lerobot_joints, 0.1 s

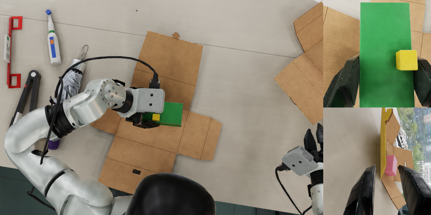R joints 8 -66 -3 -13 -4 -5 10, 311 -258 91, 91 23 -35, 41 -29 86, 28. L joints -43 74 -28 -30 -41 51 -49, 240 94 71, 15 -63 -77, -97 -23 0, 52. Camera 77 26 922, 21 7 -98, 33 -95 0
{"right_j1.pos": 8.0, "right_j2.pos": -66.1, "right_j3.pos": -2.7, "right_j4.pos": -12.7, "right_j5.pos": -4.0, "right_j6.pos": -4.7, "right_j7.pos": 9.9, "right_grip.pos": 34, "left_j1.pos": -42.8, "left_j2.pos": 73.5, "left_j3.pos": -28.4, "left_j4.pos": -29.7, "left_j5.pos": -40.9, "left_j6.pos": 50.7, "left_j7.pos": -48.8, "left_grip.pos": 64}

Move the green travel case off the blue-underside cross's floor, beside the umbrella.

{"right_j1.pos": 8.0, "right_j2.pos": -66.1, "right_j3.pos": -2.7, "right_j4.pos": -12.7, "right_j5.pos": -4.0, "right_j6.pos": -4.7, "right_j7.pos": 9.9, "right_grip.pos": 35, "left_j1.pos": -45.9, "left_j2.pos": 73.3, "left_j3.pos": -27.7, "left_j4.pos": -23.0, "left_j5.pos": -40.1, "left_j6.pos": 53.1, "left_j7.pos": -48.1, "left_grip.pos": 13}
